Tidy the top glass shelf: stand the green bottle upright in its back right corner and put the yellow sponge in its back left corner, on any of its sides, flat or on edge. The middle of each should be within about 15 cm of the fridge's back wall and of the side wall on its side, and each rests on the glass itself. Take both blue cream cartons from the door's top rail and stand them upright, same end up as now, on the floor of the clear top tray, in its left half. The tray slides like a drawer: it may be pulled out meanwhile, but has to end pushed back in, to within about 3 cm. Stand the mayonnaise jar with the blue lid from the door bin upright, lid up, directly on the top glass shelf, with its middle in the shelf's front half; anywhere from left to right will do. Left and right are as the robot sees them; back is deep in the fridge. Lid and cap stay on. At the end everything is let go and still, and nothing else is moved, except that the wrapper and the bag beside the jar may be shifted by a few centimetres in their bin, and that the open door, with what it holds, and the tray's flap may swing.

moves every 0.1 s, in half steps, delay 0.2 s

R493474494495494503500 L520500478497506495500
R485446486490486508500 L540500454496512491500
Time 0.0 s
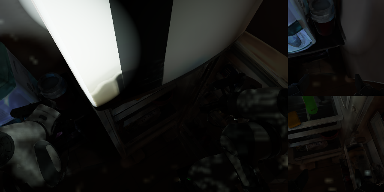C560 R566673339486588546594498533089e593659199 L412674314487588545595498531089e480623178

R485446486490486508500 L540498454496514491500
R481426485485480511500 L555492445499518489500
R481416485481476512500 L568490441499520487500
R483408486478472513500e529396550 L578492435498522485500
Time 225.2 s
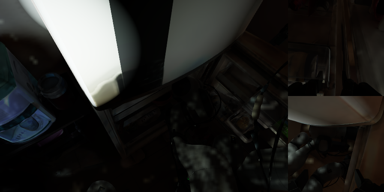C560 R596609357444575466548563561089e609605287 L573702373549577542434501576042e520629231

L510508486
L507508487
L505508489
L505508489
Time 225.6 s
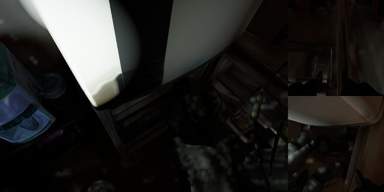C560 R596609357444575466548563561089e609605287 L574702372549577541435501576042e520629231

L504506491
L504506491
L504504493
L501500494
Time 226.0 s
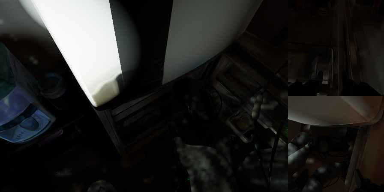C560 R596609357444575466548563561089e609605287 L574703372549577541435501576042e520630231

L501500494
L501500494
L501500496
hold
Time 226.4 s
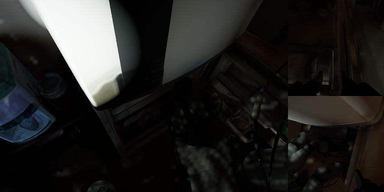C560 R596609357444575466548563561089e609605287 L574703371549577540436501577042e520630230

hold
hold
hold
hold
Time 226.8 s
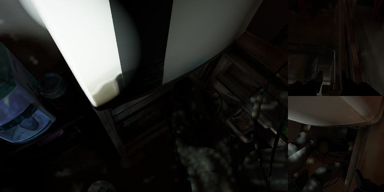C560 R596609357444575466548563561089e609605287 L575703371549577540436501577042e521630230

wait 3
L495498503
L490496506
L487486503503500497500
L484478500506500493500
L480464497509500490500
L479454495514504487500
L480446489517510482500
L481442485520514478500
L492452475515526481500
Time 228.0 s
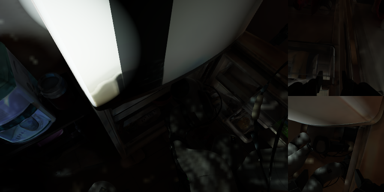C560 R596609357444575466548563561089e609605287 L573699370552574542436502576042e519629227

L504464468512534486500
L514480460500536490492
L516490461494532492492
L511492472493522494494
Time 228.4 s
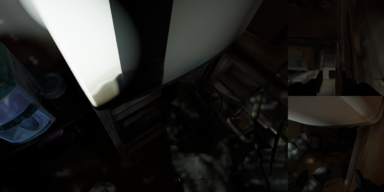C560 R596609357444575466548563561089e609605287 L573694366561568540444501583041e516625225

L507502479490516500500
L505506487487510503500
L506508491486508505500
L507508504486504505500
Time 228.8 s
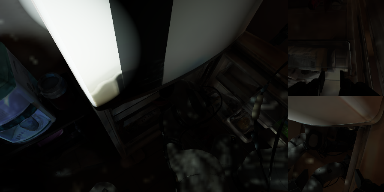C560 R596609357444575466548563561089e609605287 L575694360566569530453507588034e513621226

L511506513488504505500
L516508518488504505500
L514508518491502504500
L514512518491502504500
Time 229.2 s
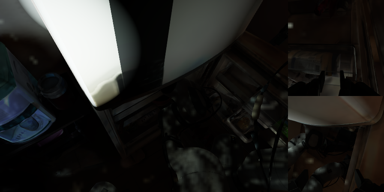C560 R596609357444575466548563561089e609605287 L576696358565572525454511588034e512621227

L512516517492502506500
L508514518495502505500
L503510519497502505500
L500506518
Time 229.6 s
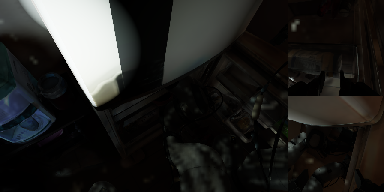C560 R596609357444575466548563561089e609605287 L578697358564574520455514588034e513621230

L500504518
L500504518
L500504518
L498504516
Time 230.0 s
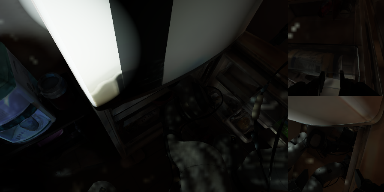C560 R596609357444575466548563561089e609605287 L578697358563575519455515588034e513622231

L497502512
L498498508
L500496502
L502496499
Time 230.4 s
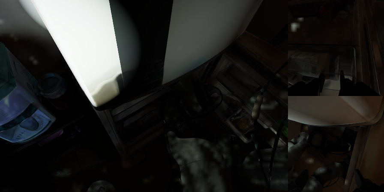C560 R596609357444575466548563561089e609605287 L578698360562576519455514588034e514622233

L502496499
L502496499
L502496499
L502496499
L502496499
L502496499
L502496499
L502496499
L504500499
L506504501
L508508502
L509510504
L508512508500500498500
L507512512
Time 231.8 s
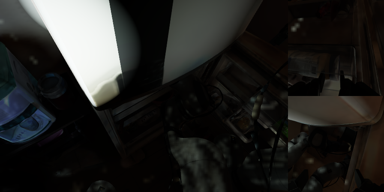C560 R596609357444575466548563561089e609605287 L579699360562576518456514589034e514622234

L508514516
L508514516500500498500
L506512516
L504508516
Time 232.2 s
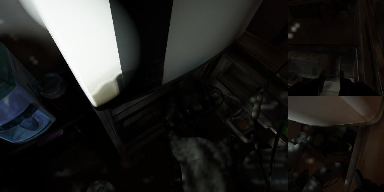C560 R596609357444575466548563561089e609605287 L580700360562576518457515589034e514622234

L503506513
L501504513
L501504511502500499466
L501504511502500499466
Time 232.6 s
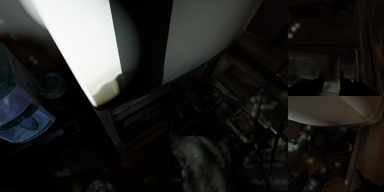C560 R596609357444575466548563561089e609605287 L580701361562576517457515589034e514623235

L500504508504502501469
L501504504504502501479
L504504499502502500488
L505504495
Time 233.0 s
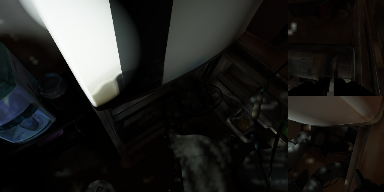C560 R596609357444575466548563561089e609605287 L580701362563576518456515588007e515623236

L503504495
L501504496
L501502496
L499502496
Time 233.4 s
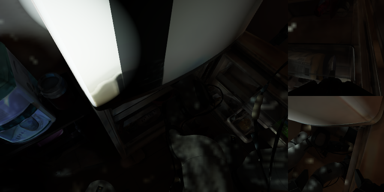C560 R596609357444575466548563561089e609605287 L581701362563576518456515589000e515624236

L499502496
L499502496
L499502496
L499502496
L499502496
L499502496
L499502496
L499502496
L499502496
L499502496
L499502496
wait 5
L495494495
L489488493
L497490489502496500534
L504490484503494503534
L504490491503490503531
L498492500503490503522
L491494510503488503513
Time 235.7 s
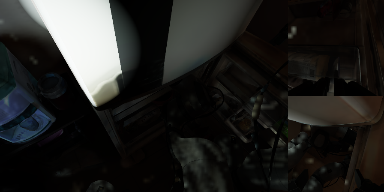C560 R596609357444575466548563561089e609605287 L582701359563576517458515589017e515623234

L489496520503490503500
L487500526503490503500
L491502527503490503500
L493506529503490503500
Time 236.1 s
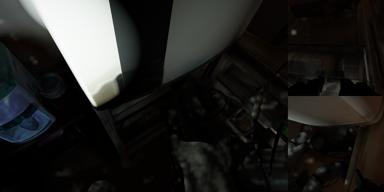C560 R596609357444575466548563561089e609605287 L583701357563576517457515589034e515623232

L495510530503490503500
L496512532503490503500
L496512532503490503500
L497512530503490503500
L497512530503490503500
L495512530503490503500
L495512530503490503500
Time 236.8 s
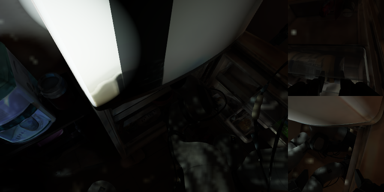C560 R596609357444575466548563561089e609605287 L583701357563576518457515589034e515624232

L495512530503490503500
L495512530503492503500
L493512527503492505500
L493512527503492505500
L493512527503492505500
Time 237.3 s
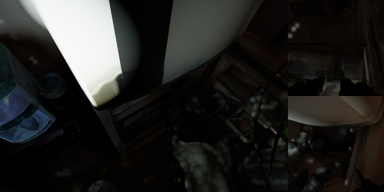C560 R596609357444575466548563561089e609605287 L584701357563575518457515589034e515624232

L493512527503492505500
L493512527503492505500
L493512527503492505500
L493512527503492505500
L493512527503492505500
L493512527503492505500
L493512527503492505500
L493508519503492505500
L493502513503492505500
L493498504503492505500
L493492496501492504500
L489488495501492504500
L484480496501494502500
L484480500501494502500
L483480504501494502500
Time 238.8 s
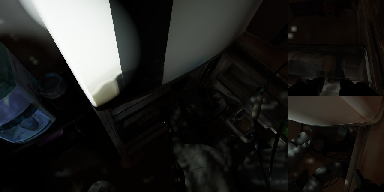C560 R596609357444575466548563561089e609605287 L584701357563575519456514588034e515624231

L480482514501494502500
L476482521
L474482529
L473482535
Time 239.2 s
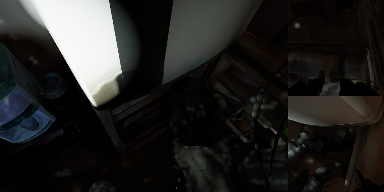C560 R596609357444575466548563561089e609605287 L584700355563575519456514588034e515623230

L475484533
L479484528
L484488525
L490492524
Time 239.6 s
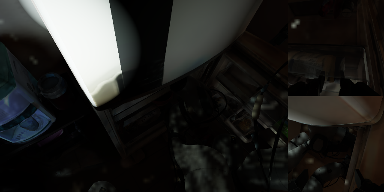C560 R596609357444575466548563561089e609605287 L583700357563575520455514588034e515623230

L492496525
L493500527
L497502528
L499504529
L499506529
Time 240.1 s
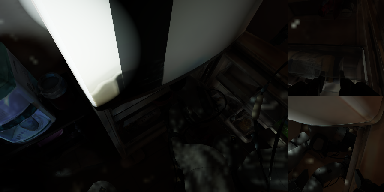C560 R596609357444575466548563561089e609605287 L583701357562575520454514588034e515624231

L501506529
L500504527
L498502526
L498500524
